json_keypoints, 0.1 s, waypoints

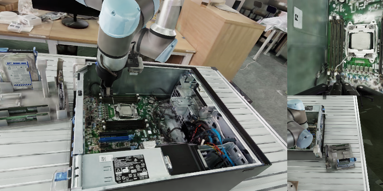R 305 -139 96, -32 0 -95, 95 -1 -32, 0. Camera 763 -214 491, -70 34 -63, 25 94 23
{"arm": {"points": [343.7, -138.5, 209.9, 295.7, -138.6, 99.4, 314.7, -138.8, 93.0]}}

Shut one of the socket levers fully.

{"arm": {"points": [335.6, -98.1, 210.3, 287.0, -97.8, 100.1, 306.0, -98.0, 93.6]}}
